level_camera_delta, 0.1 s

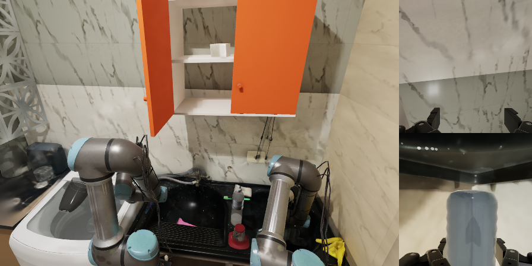R 695 877 1117, 86 0 51, -51 1 86, 66. L -378 489 1019, -11 -48 87, -99 5 -11, 88. Camera 996, 0 41 91, 100 0 0

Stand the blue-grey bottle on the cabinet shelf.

R499497500500500500460 L500500500
